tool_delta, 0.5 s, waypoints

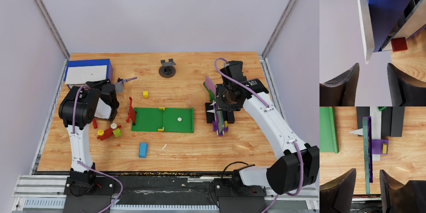R 240 768 463, 2 88 47, 100 -1 -4, 35. L -360 875 662, -55 17 82, 8 98 -15, 40. Camera 958, -2 85 52, 100 2 0

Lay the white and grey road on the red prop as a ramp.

R500500500500500500501 L504490526502502499501
